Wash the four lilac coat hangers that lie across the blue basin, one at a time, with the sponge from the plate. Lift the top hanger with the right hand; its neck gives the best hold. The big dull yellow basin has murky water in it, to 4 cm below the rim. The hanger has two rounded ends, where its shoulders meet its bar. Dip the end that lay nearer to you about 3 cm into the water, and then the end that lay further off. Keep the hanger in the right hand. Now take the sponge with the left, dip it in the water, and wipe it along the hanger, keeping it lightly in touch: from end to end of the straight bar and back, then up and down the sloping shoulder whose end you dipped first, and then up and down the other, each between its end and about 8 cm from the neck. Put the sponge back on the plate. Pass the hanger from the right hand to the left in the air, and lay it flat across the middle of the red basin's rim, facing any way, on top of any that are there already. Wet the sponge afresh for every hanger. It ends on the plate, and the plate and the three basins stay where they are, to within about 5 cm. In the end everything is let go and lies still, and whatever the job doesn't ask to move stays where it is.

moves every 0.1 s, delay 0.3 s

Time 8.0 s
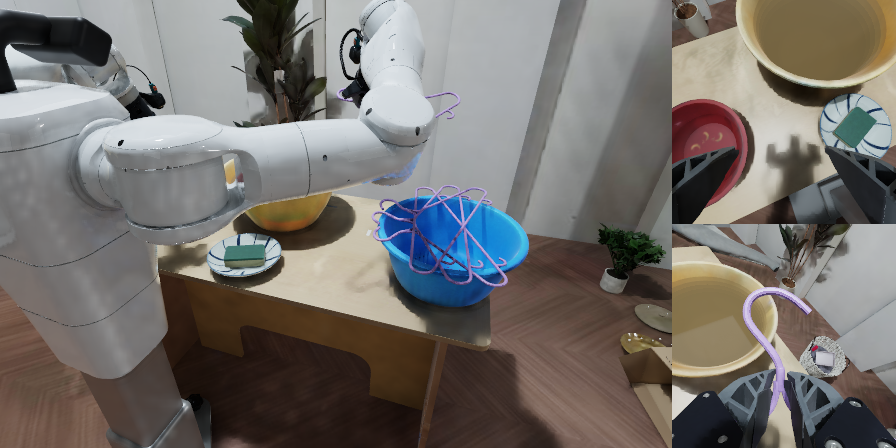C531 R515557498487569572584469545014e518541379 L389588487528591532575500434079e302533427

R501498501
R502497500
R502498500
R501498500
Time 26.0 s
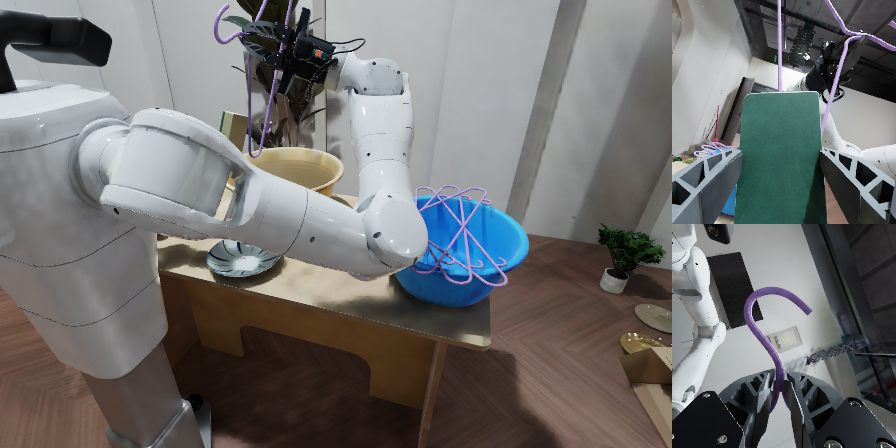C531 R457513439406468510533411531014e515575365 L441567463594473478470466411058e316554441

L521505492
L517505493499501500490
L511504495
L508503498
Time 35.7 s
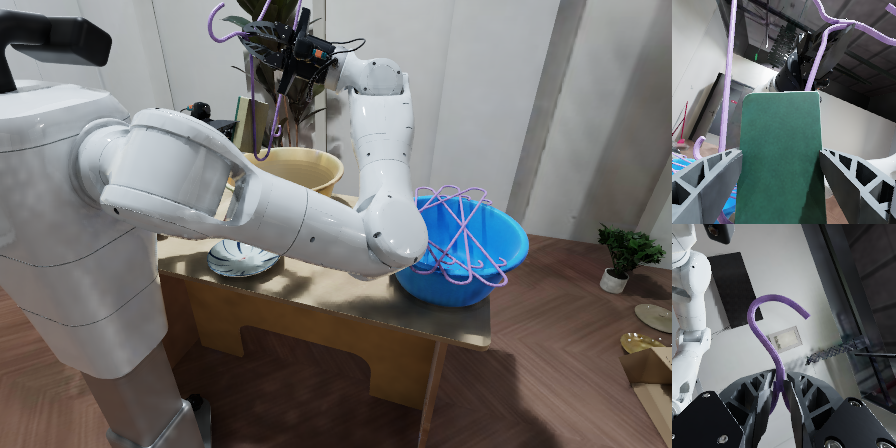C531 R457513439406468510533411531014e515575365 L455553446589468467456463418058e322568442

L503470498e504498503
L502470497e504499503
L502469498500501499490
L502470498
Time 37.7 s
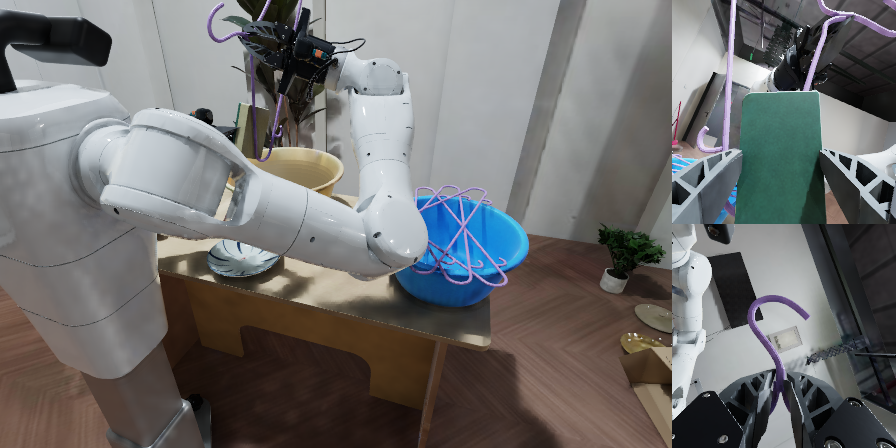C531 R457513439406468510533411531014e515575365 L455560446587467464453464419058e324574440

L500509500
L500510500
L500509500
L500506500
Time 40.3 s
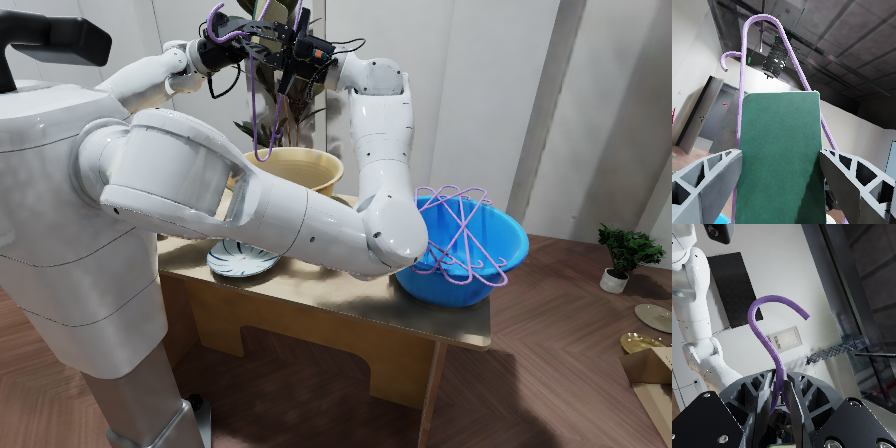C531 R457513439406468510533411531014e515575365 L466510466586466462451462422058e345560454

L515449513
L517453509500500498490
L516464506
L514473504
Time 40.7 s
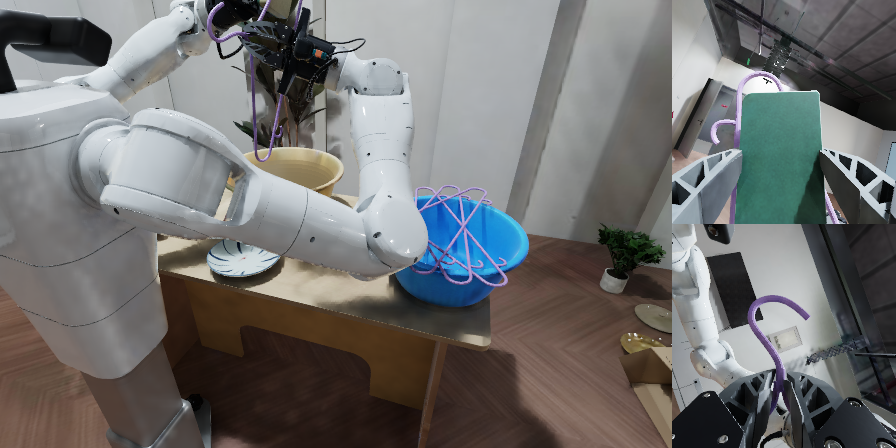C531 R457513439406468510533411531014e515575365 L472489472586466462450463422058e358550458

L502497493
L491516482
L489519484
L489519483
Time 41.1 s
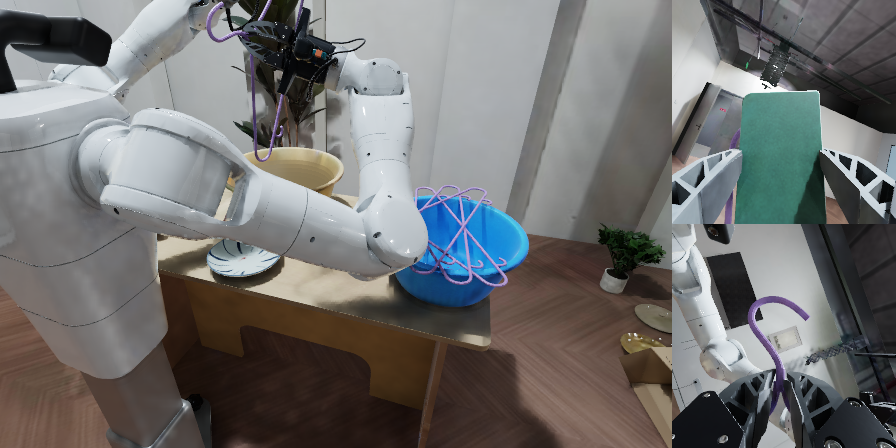C531 R457513439406468510533411531014e515575365 L478477473585465462450464421058e366542458

L487522480
L489520484e486522497
L489520483e487522496
L486522480
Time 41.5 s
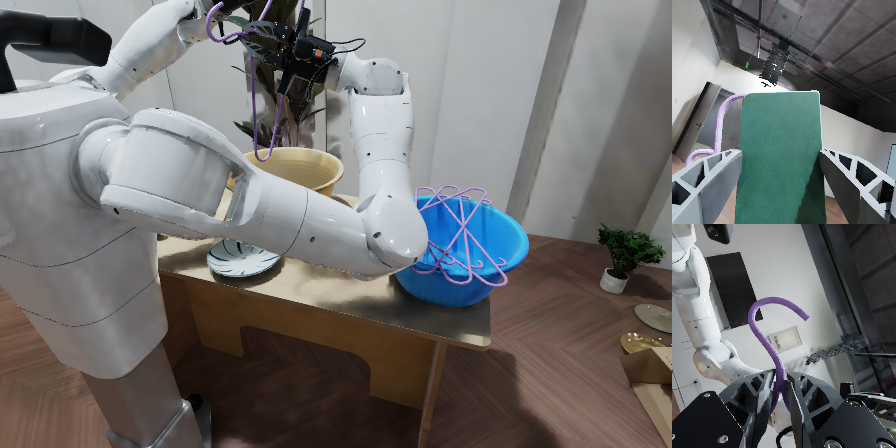C531 R457513439406468510533411531013e515575365 L473486466586465462450464421058e359550458

L489519483
L489520483
L487523480
L490520483
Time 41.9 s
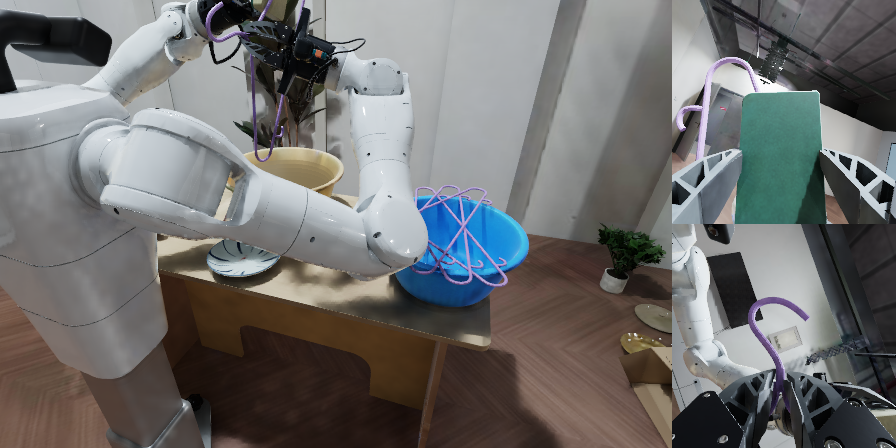C531 R457513439406468510533411531013e515575365 L469493461585465462450464421058e352558456

L500500498500502500490
L508484510
L511477516
L511478516
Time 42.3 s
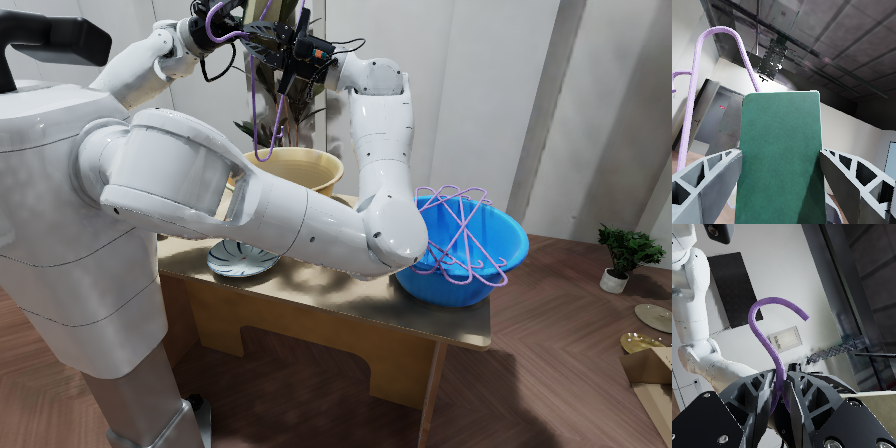C531 R457513439406468510533411531013e515575365 L466500455585465461449463422058e347562454

L511478516500501500490
L512478516
L512477516e525484504
L511477516e525483503
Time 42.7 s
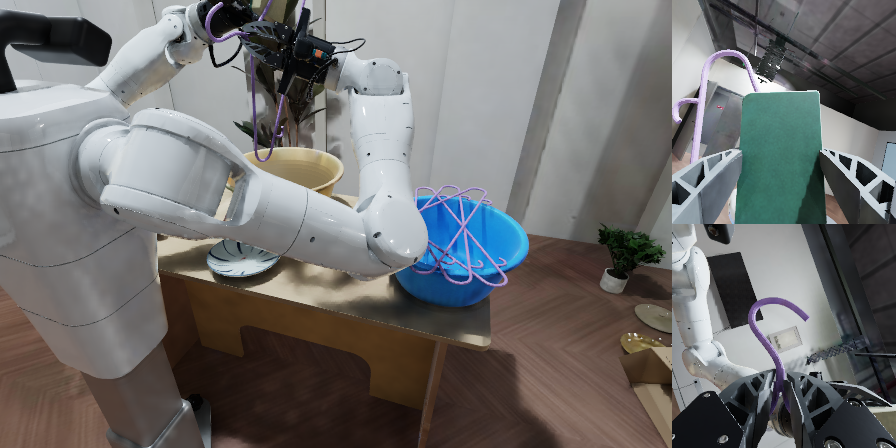C531 R457513439406468510533411531013e515575365 L470493461585465460448463423058e354557457

L510475516500501499490
L510475517
L511477517
L511478517500500499490
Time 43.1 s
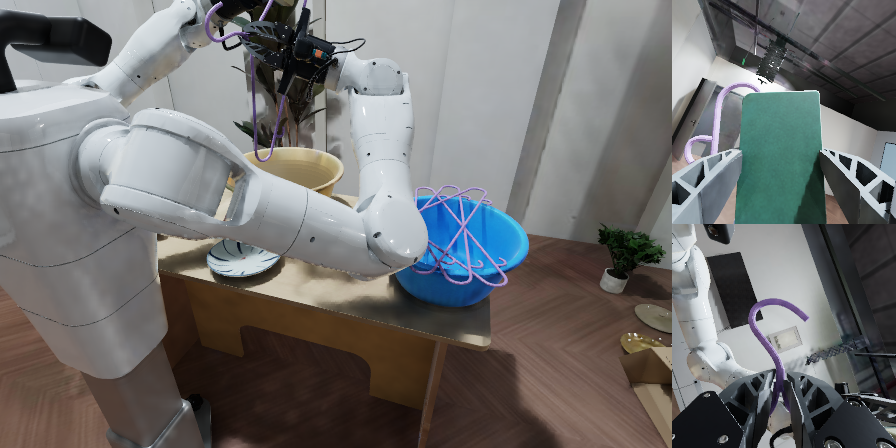C531 R457513439406468510533411531013e515575365 L475483468584465459447463424058e365549458

L507486510
L502494504
hold
hold
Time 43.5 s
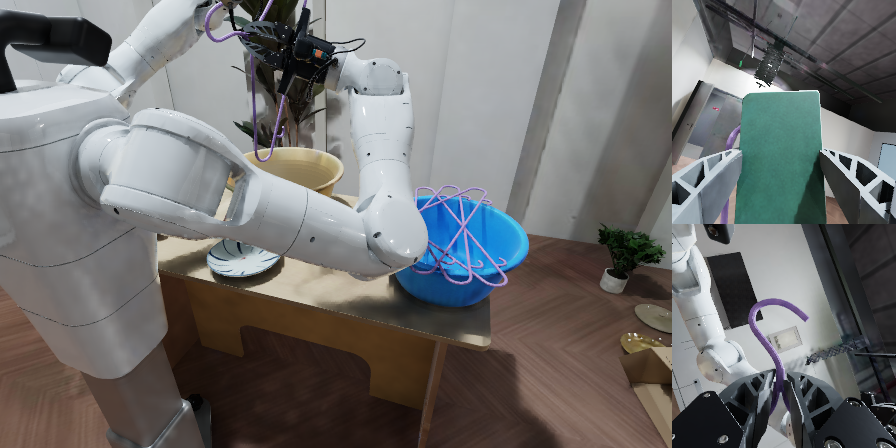C531 R457513439406468510533411531013e515575365 L479476473583464458446464424058e372542458

hold
L489507507
L479516515
L478520518499499501490
L481524512500499504490
L480527508501499505490
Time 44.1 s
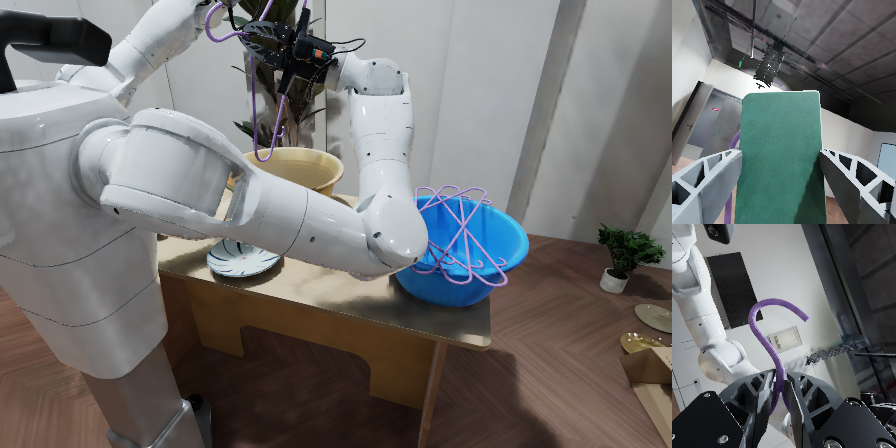C531 R457513439406468510533411531013e515575365 L475478476583463458446465424058e370542458

L481527508501498504490
L486531502502498507490
L489535495503497510490
L491534493503497510490
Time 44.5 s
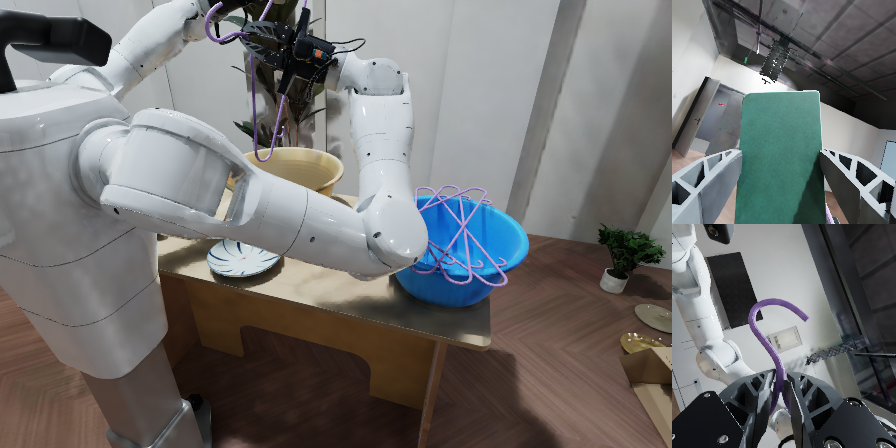C531 R457513439406468510533411531013e515575365 L467488481586468460450462422058e361546458

L491535492503498510490
L492537492503497510490
L492535492503496510490
L491535490503497510490e473501494
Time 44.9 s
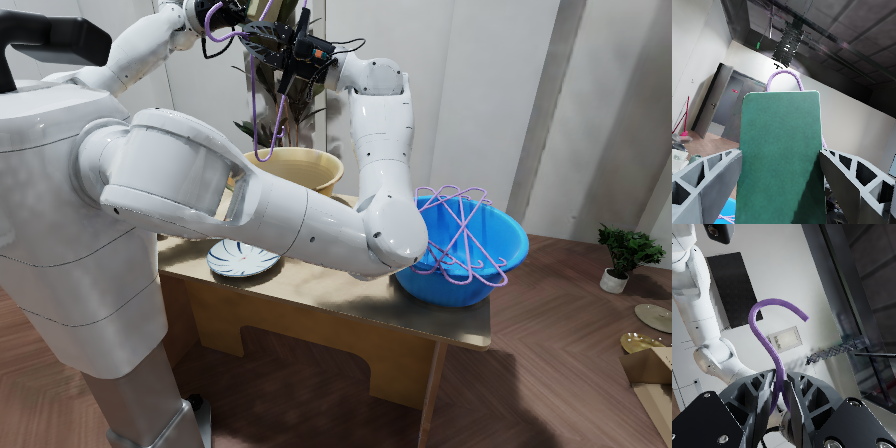C531 R457513439406468510533411531013e515575365 L463501479591482462458459419058e351550457

L491535490503497511490e474498493
L492535492503497511490
L492533490503498510490
L491537492504497511490
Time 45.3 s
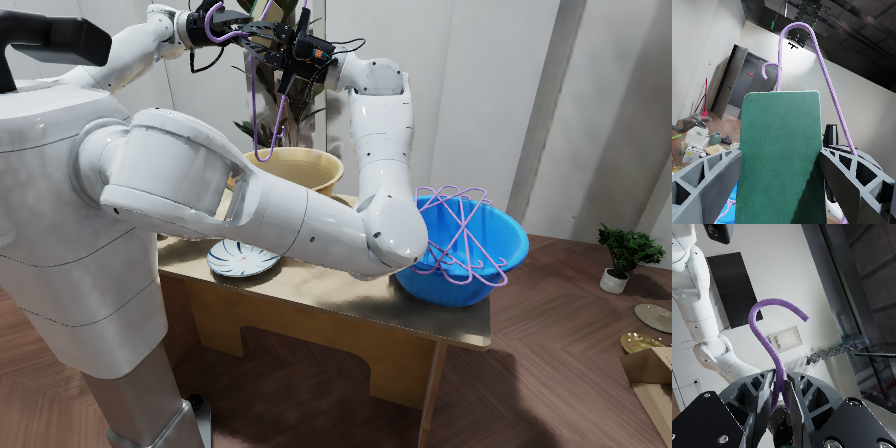C531 R457513439406468510533411531013e515575365 L460514477594495467468458415058e342552455

L491535492503497511490
L491534491503497510490
L491536491503497510490e479494491
L491536491503497510490e481492491
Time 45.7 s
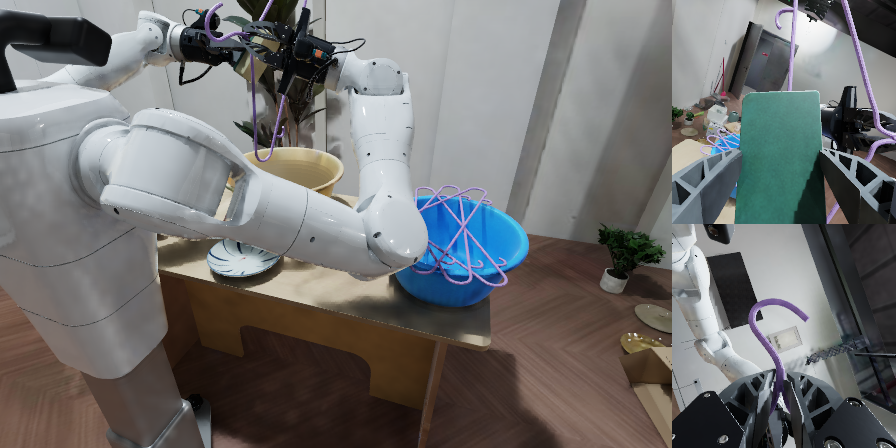C531 R457513439406468510533411531013e515575365 L456528474595511471478458412058e334552452

L491535492504496511490
L491534491504497511490
L492533490503497510490
L492534491502497510490
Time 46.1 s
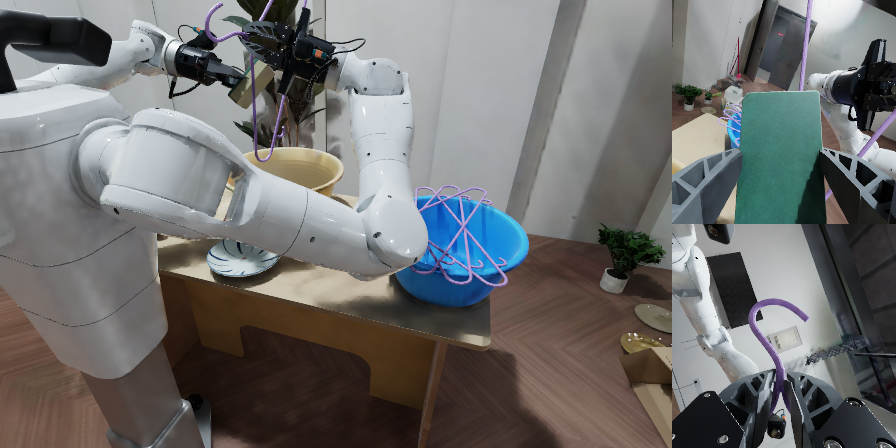C531 R457513439406468510533411531013e515575365 L452543471594528479491460409058e326551449

L491534490502497510490
L491534491503497510490e489493493
L491535490503497511490e490492494
L490534491503497511490
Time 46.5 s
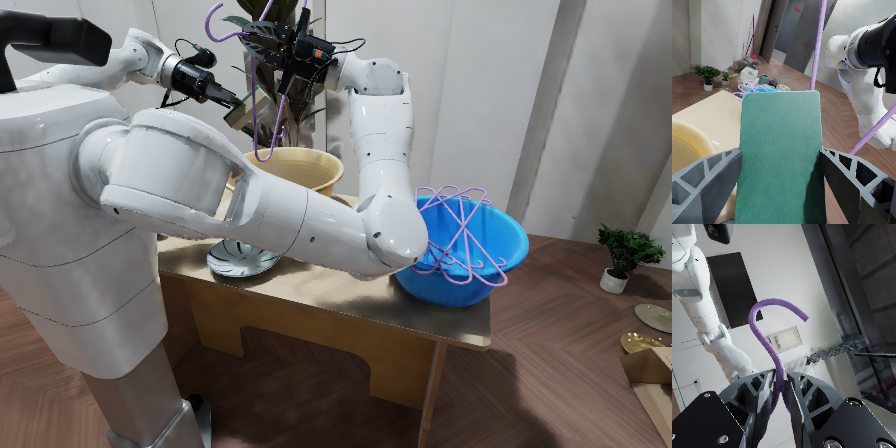C531 R457513439406468510533411531013e515575365 L449555469590541484500463407058e322550446

L491533491503498510490
L491534491503497510490
L491535491503497511490
L490535489503497511490
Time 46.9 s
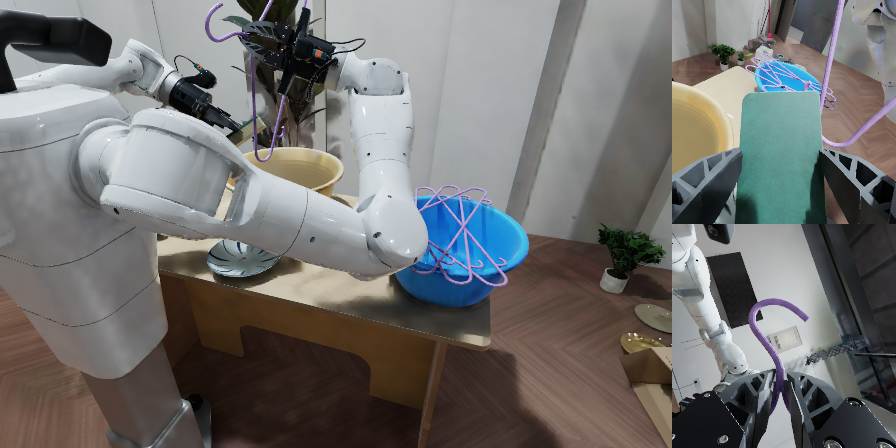C531 R457513439406468510533411531013e515575365 L445570465583556491511469406058e318549444

L491534490502497510490e498495499
L491535490502498510490e499494500
L492534493503497510490
L493534493503497509490
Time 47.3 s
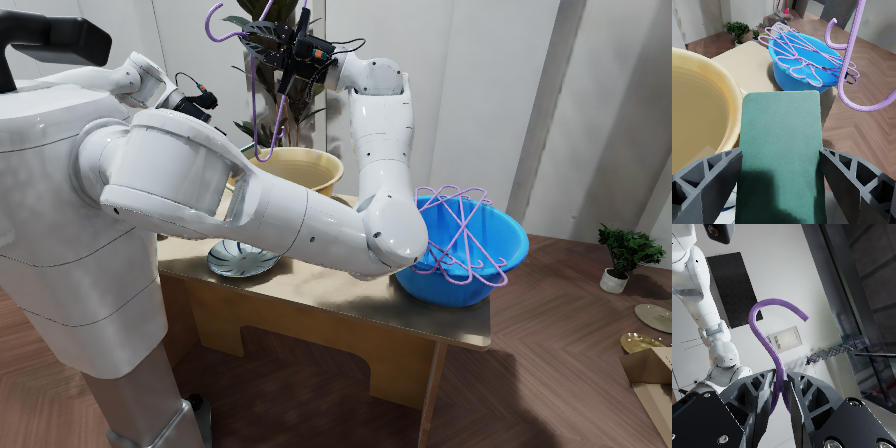C531 R457513439406468510533411531013e515575365 L442583463575566498519475405058e317549443

L494535493502498509490
L495536494502498509490
L496536495502498508490
L497536495501498507490e510501507
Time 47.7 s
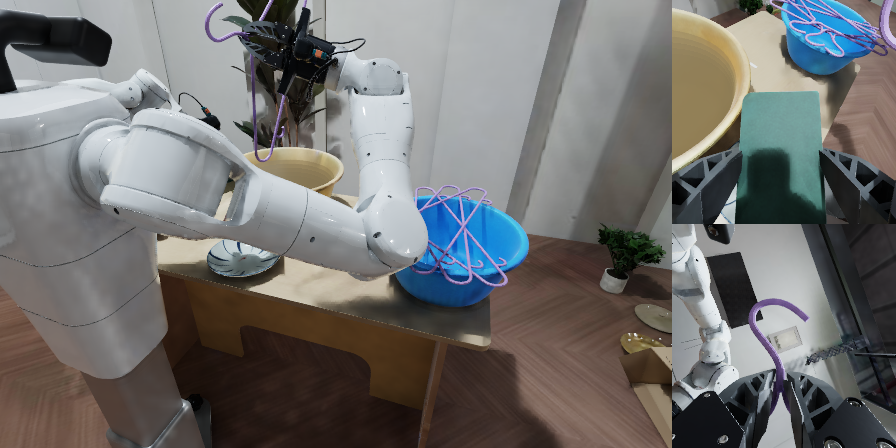C531 R457513439406468510533411531013e515575365 L438596461565576504527482405058e318549444

L498537497501498507490e512500508
L498536501502498507490
L499536502502498507490
L499537502501498506490
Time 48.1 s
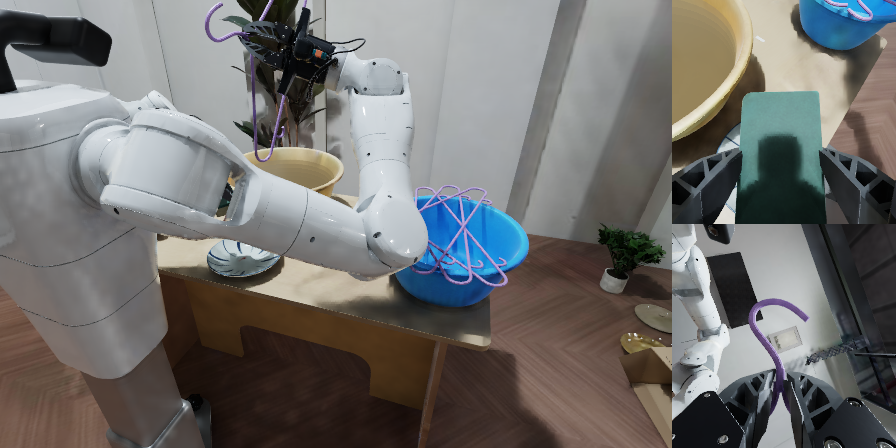C531 R457513439406468510533411531013e515575365 L437613460555583509532489406058e322551447

L500537502501498506490
L500537503501498506490
L501537502501499506490
L500537502501498505490e517507506
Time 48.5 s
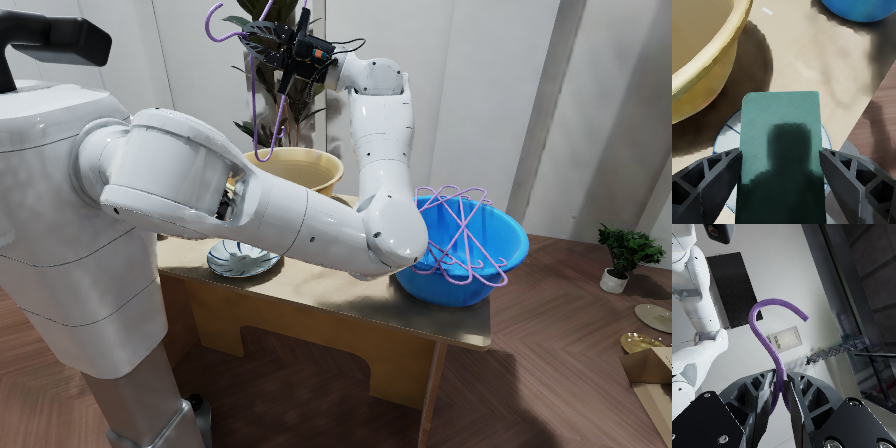C531 R457513439406468510533411531013e515575365 L436625462548587513535495407058e327554449

L500533501500498504490e515506505
L498522502500499503490
L499518502
L500517500500500501490
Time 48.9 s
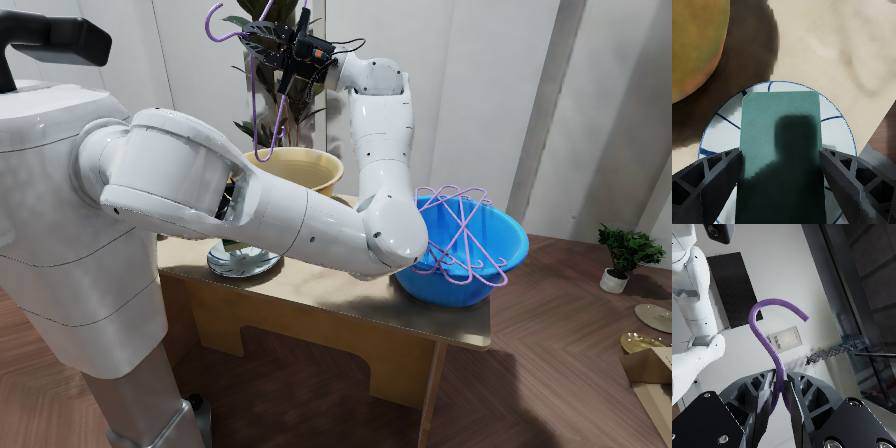C531 R457513439406468510533411531013e515575365 L437639463542590516538499407058e334558451

L500517499
L500513499
L499511499
L500507499
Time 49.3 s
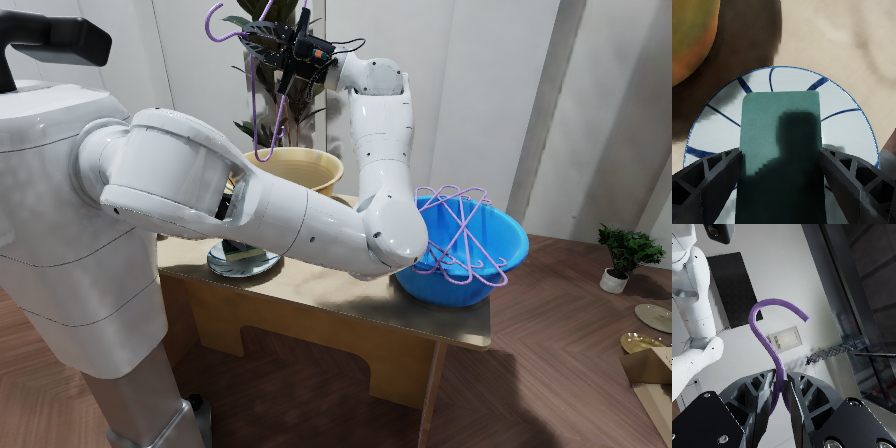C531 R457513439406468510533411531013e515575365 L437646463539590516538500408058e337560452

L500506499
L500507499
L500509499
L500509499
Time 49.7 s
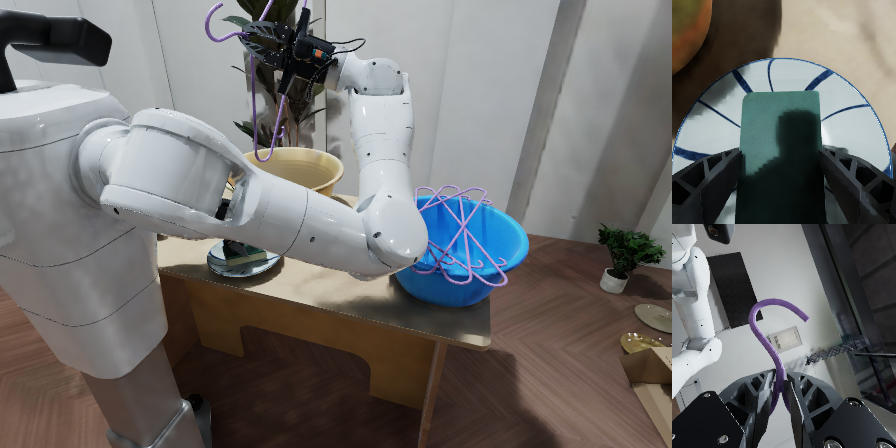C531 R457513439406468510533411531013e515575365 L437650464539591516538500408058e338562452

L500506499
L500503499500500501522
L501501499500500501522
L500501499500500500518
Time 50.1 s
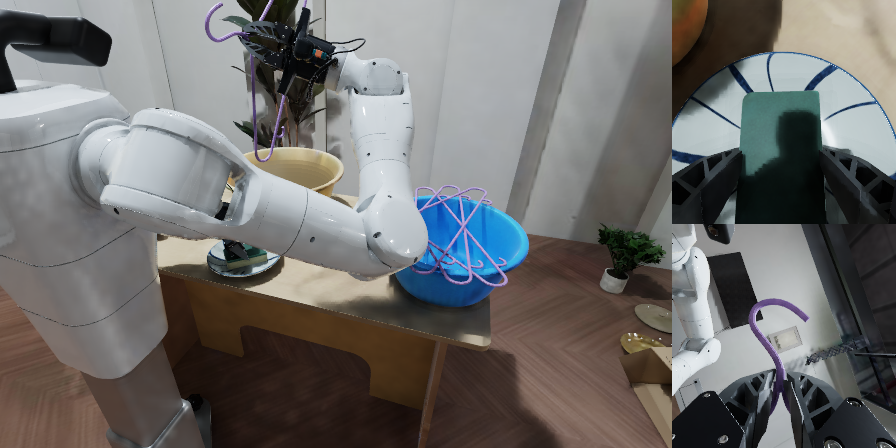C531 R457513439406468510533411531013e515575365 L437653463539591516538500408058e338563452

hold
hold
hold
hold
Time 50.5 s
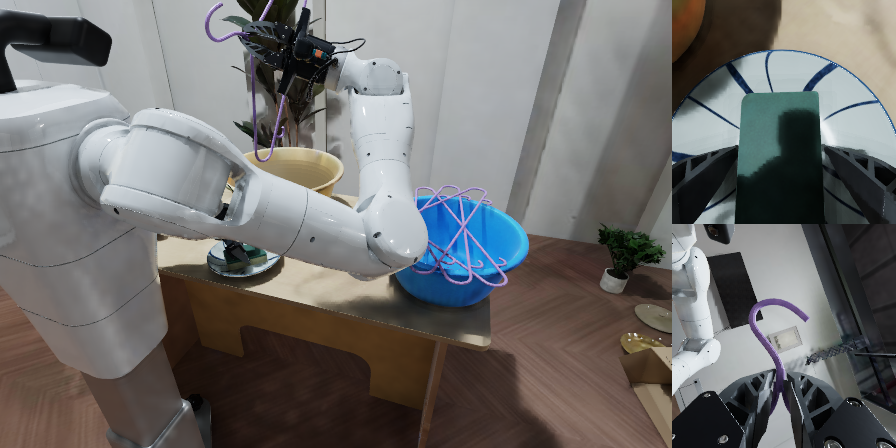C531 R457513439406468510533411531013e515575365 L437653463539591516538500408078e339563452

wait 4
L495487498
L490475496
L493457498500501495500
L497447497498503491500
L501441498497504487500
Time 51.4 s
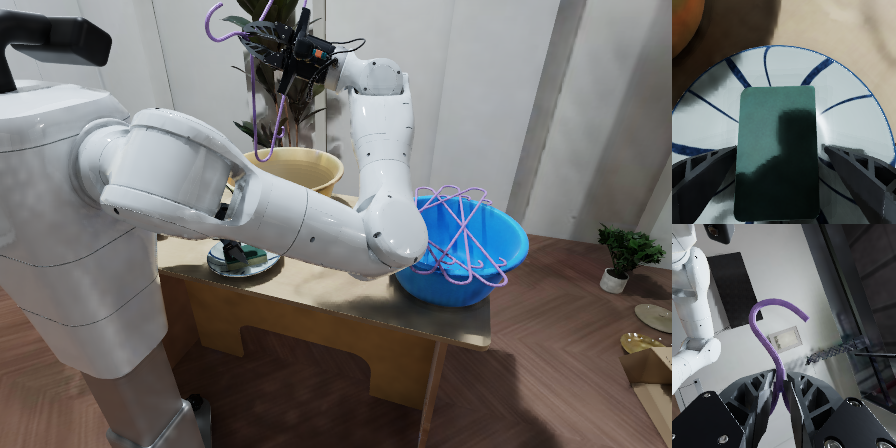C531 R457513439406468510533411531013e515575365 L434649462538591516538500408078e335560451

L504438499497505484500
L505438500496505483500
L505438501496505483500
L506438503497505483490
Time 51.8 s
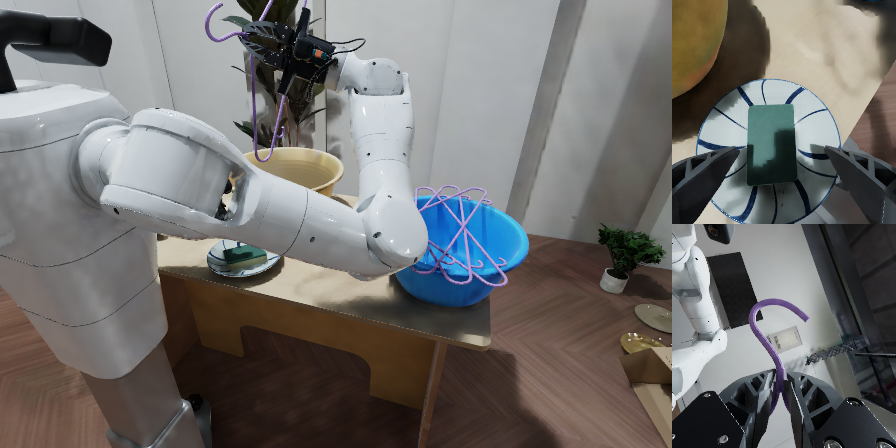C531 R457513439406468510533411531013e515575365 L434631459551585509533490406078e325554447

L507439503497505483490
L509441505496505482483
L511444507496505482488
L512448510496505482483
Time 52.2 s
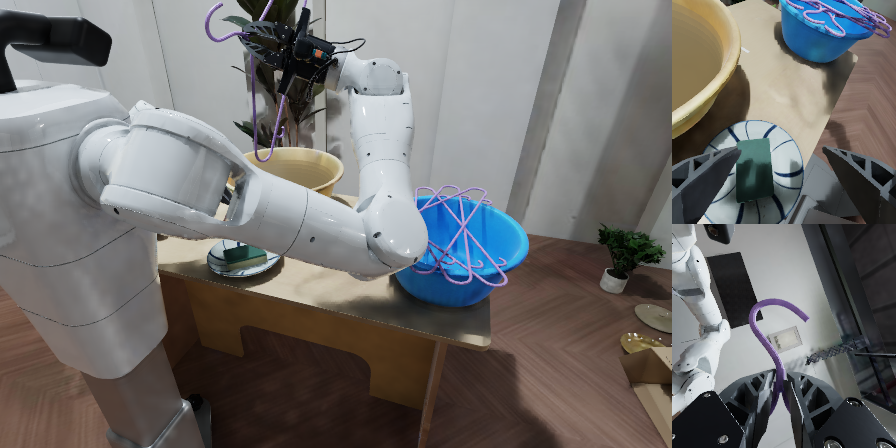C531 R457513439406468510533411531013e515575365 L437603458573569496519474405069e314548441

L514451510495505482488e502506502
L516455512495504483483e507508506
L518457512495505482488
L518459512495505482493
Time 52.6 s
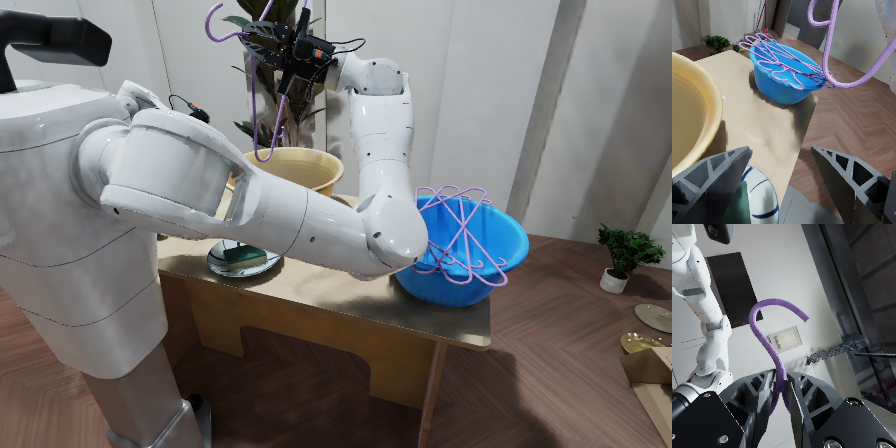C531 R457513439406468510533411531013e515575365 L442582459587547485503464407048e312547439

L518461513495505483500
L519461513495505483500
L519461513494505483500
L519461513494505482500
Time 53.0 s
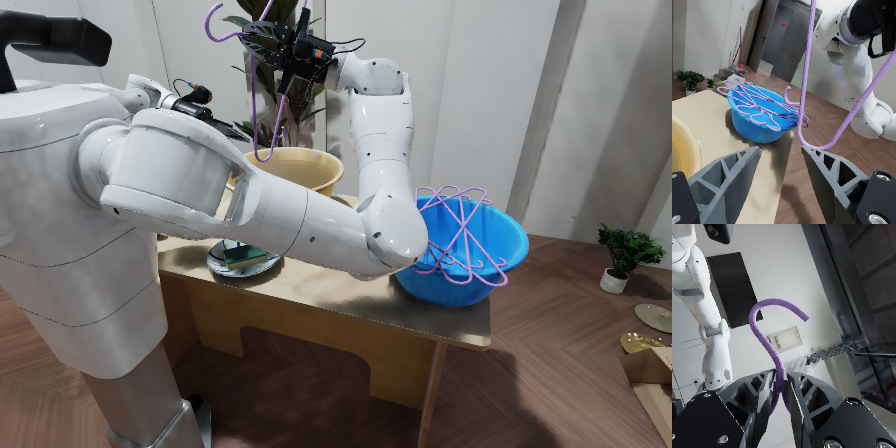C531 R457513439406468510533411531013e515575365 L448567462594525476487459410036e316549442

L519461513495505482500e529515515
L519461513495505483500e532516514
L519459513494505482500
L518460513494506482500
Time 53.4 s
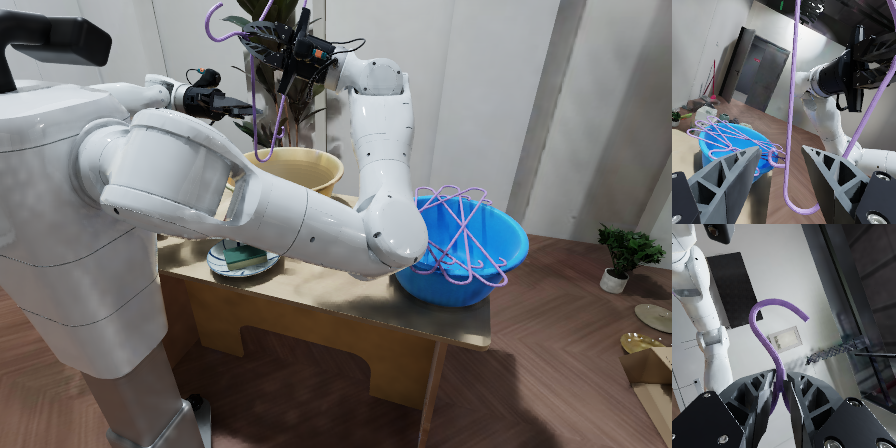C531 R457513439406468510533411531013e515575365 L456551466594498466469457415036e326552448

L518461513494506482500
L511476510497502490500
L504493505
L500498503
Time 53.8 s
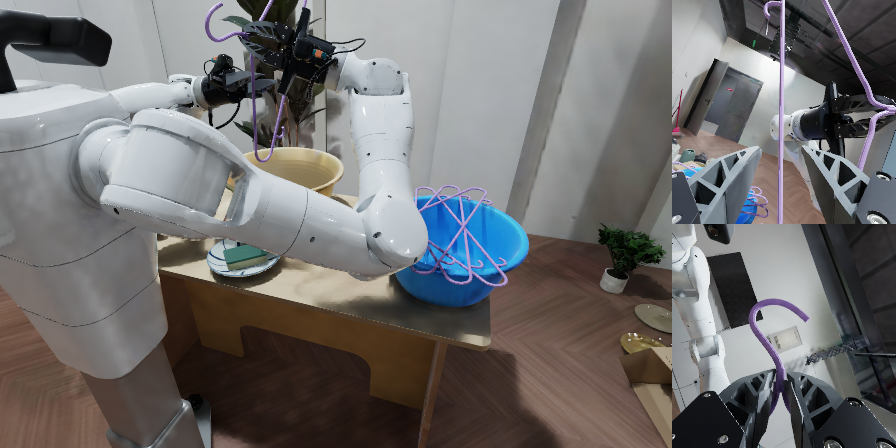C531 R457513439406468510533411531013e515575365 L464533470585468458448461424036e340557454

L500498502
L500498502
L500498501
hold
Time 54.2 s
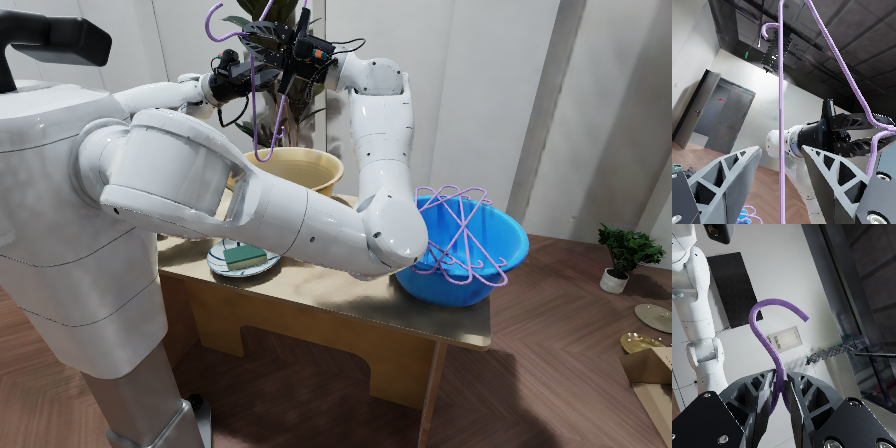C531 R457513439406468510533411531013e515575365 L466531471585466459448462424036e344558455

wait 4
L509496495499500500500
L517493492498499500500
L515493490
L512494492
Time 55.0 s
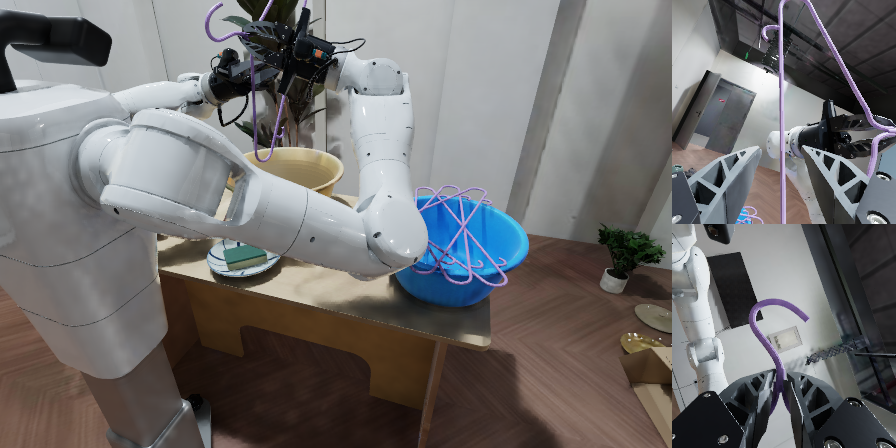C531 R457513439406468510533411531013e515575365 L466531472585466460448462423036e344558455

L511494494
L510495494
L508496495
L507496496
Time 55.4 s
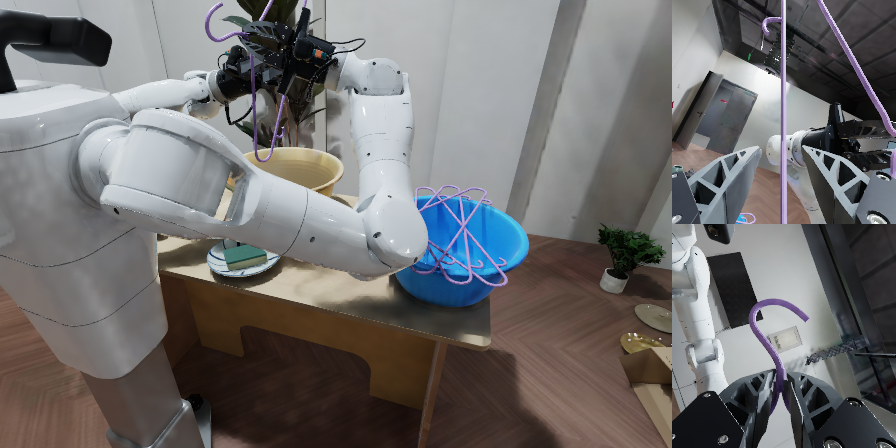C531 R457513439406468510533411531013e515575365 L473528468585466461449460424036e348558456

L504497498
L504498498
L505498498
L506497497
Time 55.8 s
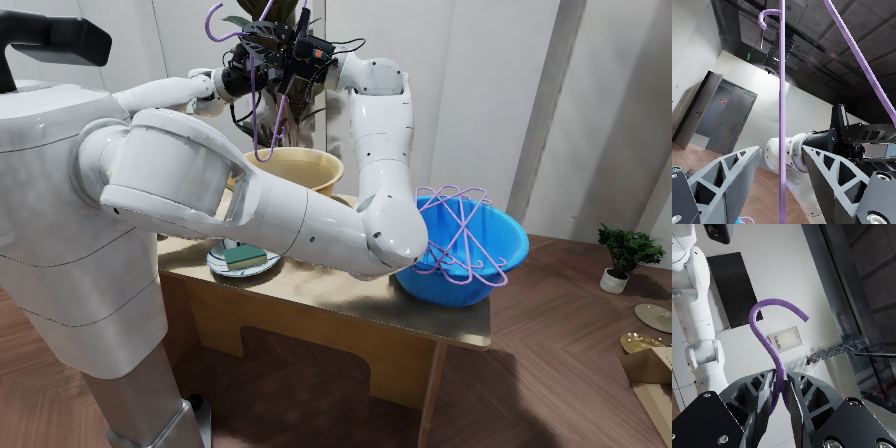C531 R457513439406468510533411531013e515575365 L475527467585466460449461424036e350558456

L504497498
L502498499499500499464
L500499501499499499464e500505499
L500501500499500500478
